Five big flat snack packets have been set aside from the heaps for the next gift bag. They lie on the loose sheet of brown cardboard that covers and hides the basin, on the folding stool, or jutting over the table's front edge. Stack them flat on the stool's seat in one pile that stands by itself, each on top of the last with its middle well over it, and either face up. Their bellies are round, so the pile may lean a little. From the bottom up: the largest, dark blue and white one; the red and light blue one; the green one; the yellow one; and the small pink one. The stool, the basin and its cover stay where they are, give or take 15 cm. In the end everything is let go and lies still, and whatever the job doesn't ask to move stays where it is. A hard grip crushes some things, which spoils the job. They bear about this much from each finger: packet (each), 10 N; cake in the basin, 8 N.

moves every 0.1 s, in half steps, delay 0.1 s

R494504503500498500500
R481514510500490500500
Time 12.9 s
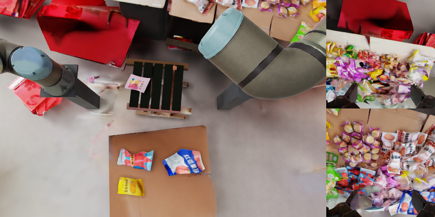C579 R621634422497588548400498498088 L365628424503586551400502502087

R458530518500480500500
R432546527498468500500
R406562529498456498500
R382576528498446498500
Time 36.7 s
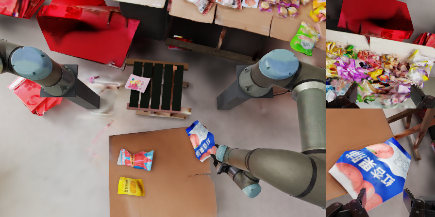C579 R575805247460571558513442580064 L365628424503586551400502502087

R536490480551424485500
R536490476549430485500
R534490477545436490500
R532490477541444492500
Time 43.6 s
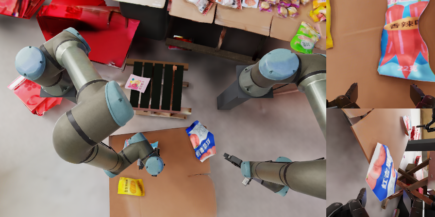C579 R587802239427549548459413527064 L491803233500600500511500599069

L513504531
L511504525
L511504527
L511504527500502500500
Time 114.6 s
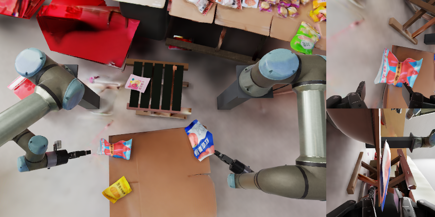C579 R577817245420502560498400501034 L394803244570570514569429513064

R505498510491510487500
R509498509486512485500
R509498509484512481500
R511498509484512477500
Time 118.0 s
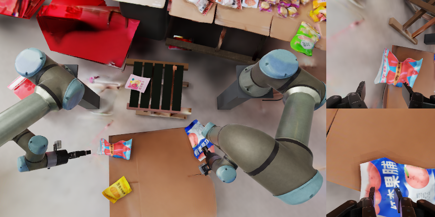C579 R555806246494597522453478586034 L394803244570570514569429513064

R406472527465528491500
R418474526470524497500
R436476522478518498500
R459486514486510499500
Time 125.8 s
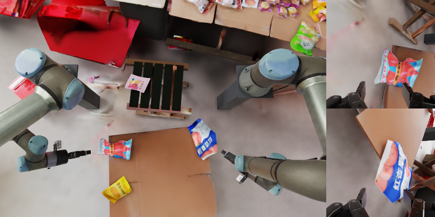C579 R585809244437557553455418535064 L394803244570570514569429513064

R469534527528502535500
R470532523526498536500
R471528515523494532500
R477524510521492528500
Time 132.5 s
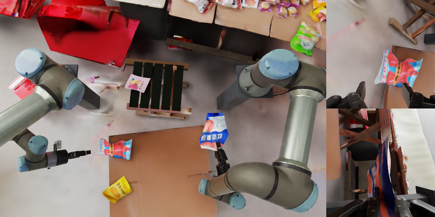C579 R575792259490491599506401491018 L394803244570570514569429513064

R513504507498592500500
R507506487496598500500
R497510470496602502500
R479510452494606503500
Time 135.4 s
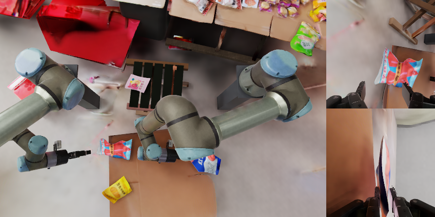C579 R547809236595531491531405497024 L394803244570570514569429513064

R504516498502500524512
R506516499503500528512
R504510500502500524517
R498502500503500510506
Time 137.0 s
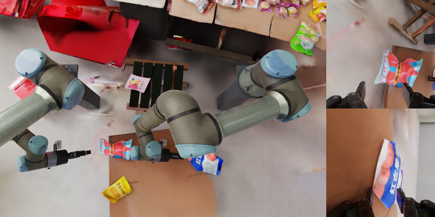C579 R532812238588547492546412496043 L394803244570570514569429513064

R488474501500498500521
R486472501500498500507
R484472502
R484468500
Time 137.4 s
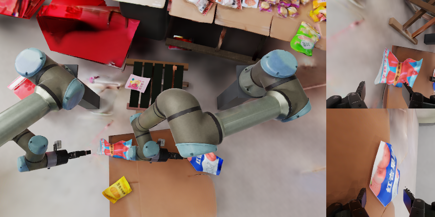C579 R530807238588546492546411496064 L394803244570570514569429513064

R482468500
R482470500
R482470502
R488480501
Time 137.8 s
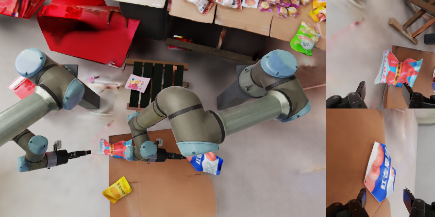C579 R528801238588546492546411496064 L394803244570570514569429513064

R494490501
hold
hold
R510500499500494502500
R542500500500474504500
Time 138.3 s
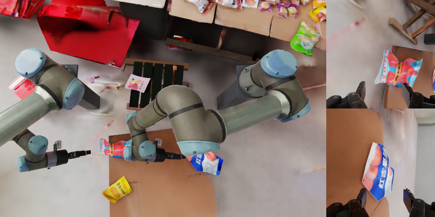C579 R527800238588547493547412496064 L394803244570570514569429513064

R585500502499446506500
R617498508497420506500
R630494517497400506500
R627488528497384506500
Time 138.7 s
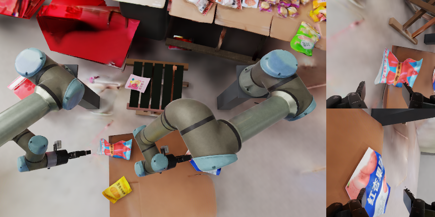C579 R545800240581550530547414519064 L394803244570570514569429513064

R614482531498374504500
R593474529500374502500
R574466519504378500500
R555462507506388499500
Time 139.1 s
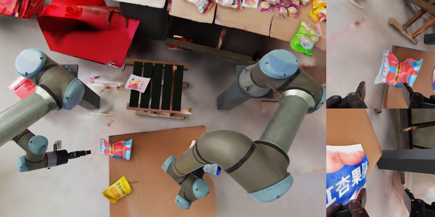C579 R564796245534551579520414547064 L394803244570570514569429513064

R540464496508404497500
R527470491506426499500
R517480492504454500500
R510490497502480500500
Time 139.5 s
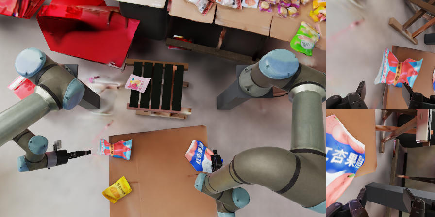C579 R569790244494548587496412548064 L394803244570570514569429513064

R504498500
hold
hold
hold
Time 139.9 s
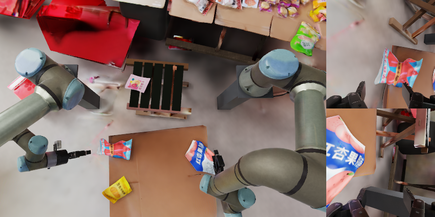C579 R570790244489548587493412547064 L394803244570570514569429513064

R505512489498486500500
R520540458496454498500
R546572419496414496500
R577588388498386498500
R602580377500380502500
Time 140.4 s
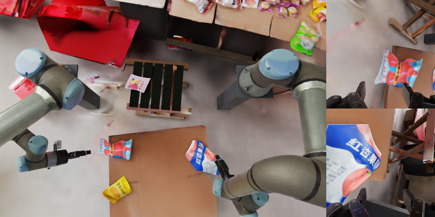C579 R577800231453550573472414542064 L394803244570570514569429513064

R610560395502394504500
R586536431502428504500
R541516472500466502500
R510506497500492502500
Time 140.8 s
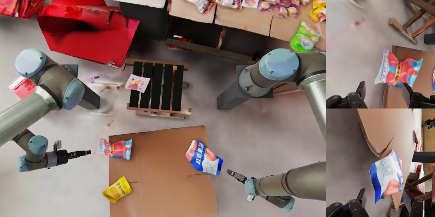C579 R592807216422549540457413523064 L394803244570570514569429513064

R500504504
hold
hold
hold
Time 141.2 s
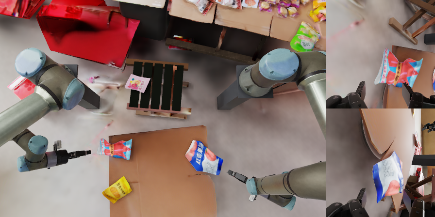C579 R592808217422548540457412522064 L394803244570570514569429513064

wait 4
R492504503502502504500
R477516512507502513500
R458532524515504527500
R445544534517502534500
R443546532517500534500
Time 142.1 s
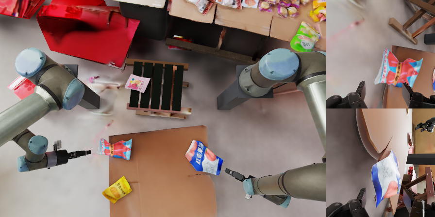C579 R586813220417534545470406516064 L394803244570570514569429513064

R450542527515498529500
R467528515512498519500
R485514508505498510500
R494502503
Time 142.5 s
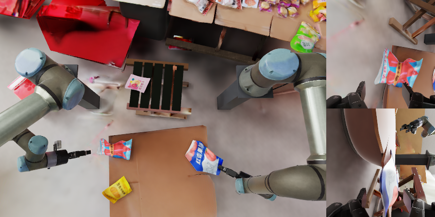C579 R580818223413519545483402508064 L394803244570570514569429513064

hold
hold
hold
hold
R494498503507500509472
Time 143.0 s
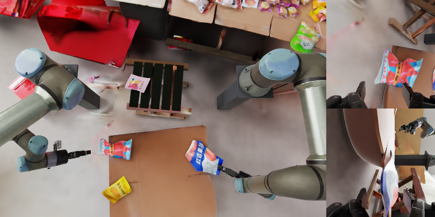C579 R579818223413519545484402509064 L394803244570570514569429513064

R488496505512500519472
R482498506513500527473
R483498508513500525490
R488498505508500515500
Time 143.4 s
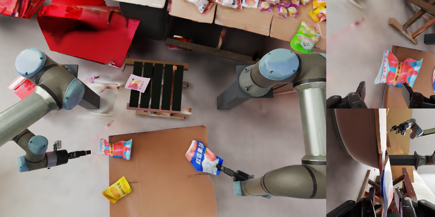C579 R577818224411503546497400501036 L394803244570570514569429513064

R492500505505500506500
R496500502500500500479
R498500500500500500479
R500500500500500500480
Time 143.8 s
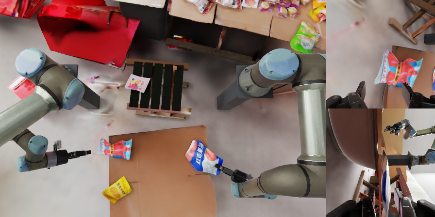C579 R576818225411500546500400500018 L394803244570570514569429513064

hold
hold
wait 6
R500488500502500504500
R498476500503500508500
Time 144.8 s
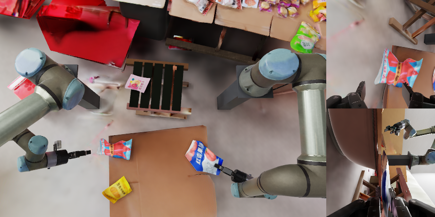C579 R576817225411499546500400499015 L394803244570570514569429513064

R498474500503500508500
R498476502503500506500
R498472502503500506500
R498470500503500506500
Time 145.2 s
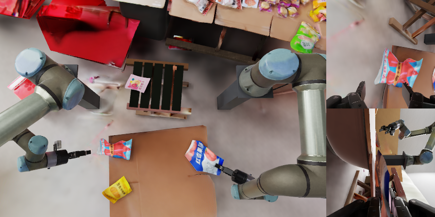C579 R576812225411494546505400497015 L394803244570570514569429513064

R498468498
R498468498
R498464498
R498466500
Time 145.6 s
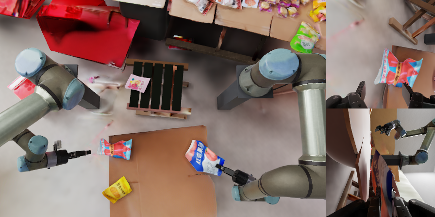C579 R575807225411493546506400496015 L394803244570570514569429513064

R500476498500500502500
R500488500
hold
hold
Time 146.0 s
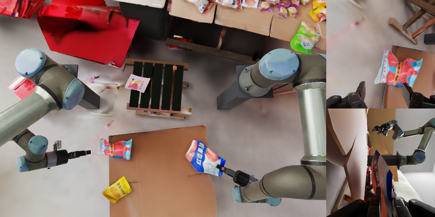C579 R575804225411492546507400496015 L394803244570570514569429513064

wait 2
R482484502500506500500
R435436508498524500500
R374374525496544500500
R332326551496558498500
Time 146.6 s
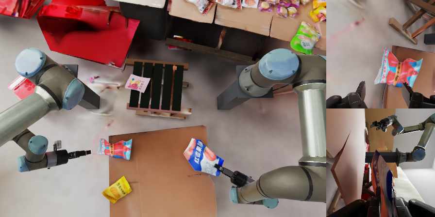C579 R565794227418492557507400496015 L394803244570570514569429513064

R327316577496562498500
R352336589496556498500
R402388570496538500500
R457446534498518500500
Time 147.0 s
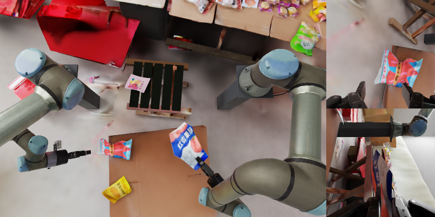C579 R538765242443494582505400496015 L394803244570570514569429513064

R491484507
hold
hold
hold
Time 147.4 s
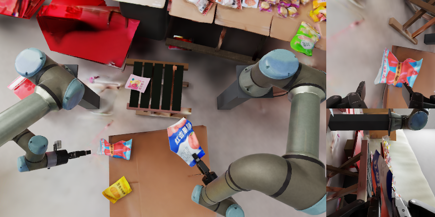C579 R536763243444495583505400497015 L394803244570570514569429513064

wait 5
R489500507500504500500
R463498532500514500500
R428498567500532498500
R400496606498548498500
R385494636498560498500
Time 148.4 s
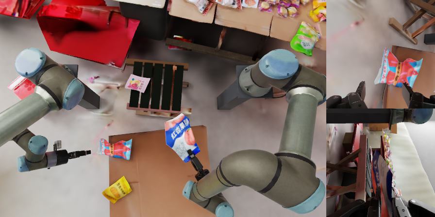C579 R526762253459495591503400496015 L394803244570570514569429513064

R383494662496568498500
R391494680496572498500
R408496688496572498500
R428494682496566498500
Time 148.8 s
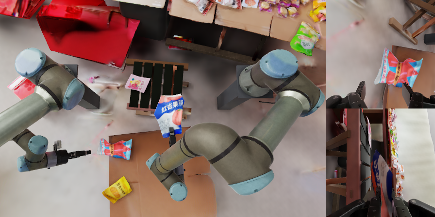C579 R505761284502498600501400498015 L394803244570570514569429513064

R450496664496556498500
R469498630496544498500
R482498582498528500500
R493500535500514500500
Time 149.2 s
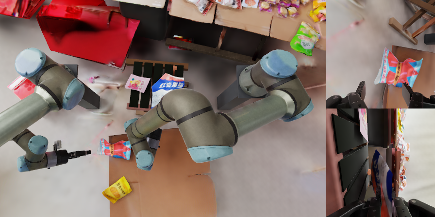C579 R498760309532500595500400500015 L394803244570570514569429513064

R499500508
hold
R502504502
R502504502
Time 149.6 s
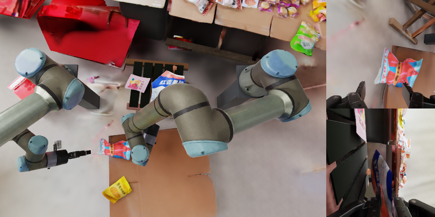C579 R498760310533500594500400500015 L394803244570570514569429513064

hold
hold
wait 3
R500512498488500503500
R497524494479500508500
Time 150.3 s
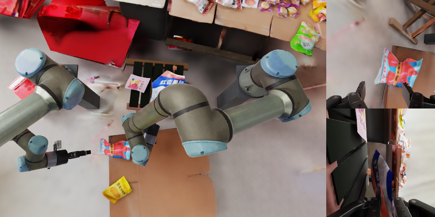C579 R498761310534501594500400501015 L394803244570570514569429513064

R497522494479500508500
R496516496486500505500
R498516500490498503500
R500512502479500508517
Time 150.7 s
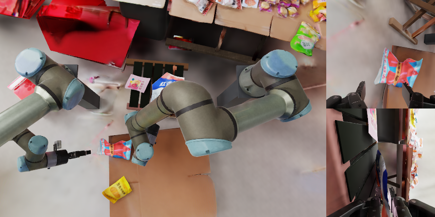C579 R498766310533513593504401512015 L394803244570570514569429513064

R501504506467500511517
R501502506459500514524
R501508506459498514511
R500508502467500511510
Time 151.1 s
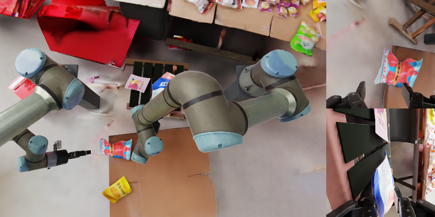C579 R498768311531536588512407534040 L394803244570570514569429513064

R498504498475500509500
R494500484486500505500
R491498475494500503500
R489496467
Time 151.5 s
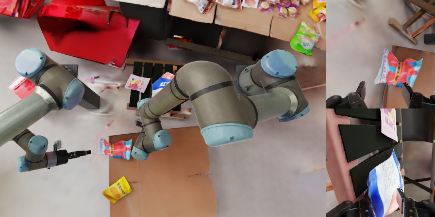C579 R498769310530547583515412544043 L394803244570570514569429513064

R487498467
R492500477
R492506479
R494512479
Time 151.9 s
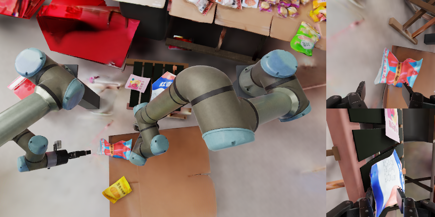C579 R496769304530547583516412544043 L394803244570570514569429513064

R491518473
R491518473
R491518473
R494512482
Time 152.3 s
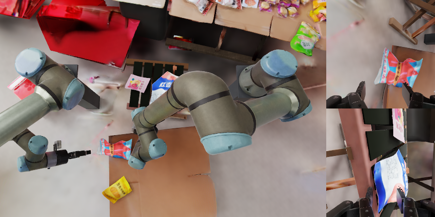C579 R494772300530547583516412544043 L394803244570570514569429513064

R497494488500500500522
R497478490500500500522
R495468486500500500520
R493468489500498502507
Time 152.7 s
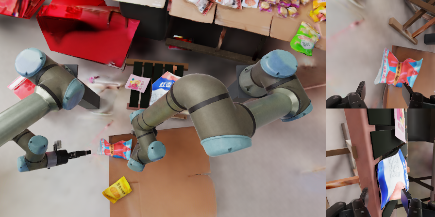C579 R494770298530547583515411544065 L394803244570570514569429513064

R495468488
R495466490
R495466488
R493466489
